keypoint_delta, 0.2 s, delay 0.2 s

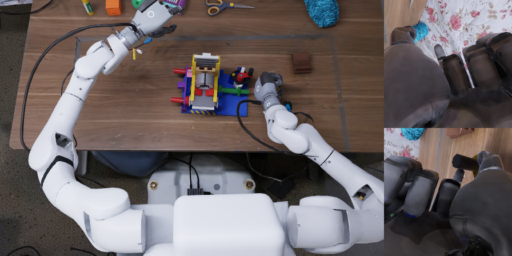R 316 1205 532, 72 50 48, 52 5 -85, 31, tips -58 -148 230, -56 -186 229, -25 -142 130, -7 -151 124, 12 -154 121. L -50 1017 687, 36 74 56, 39 -67 63, 37, tips -55 142 227, -56 189 228, -20 146 129, -1 148 123, 18 153 118. Camera 1279, 0 96 29, 100 0 0

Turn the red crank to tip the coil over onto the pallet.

R477459487497500504502501497t500499500i500501500 L500500500502497503498503497t500501500
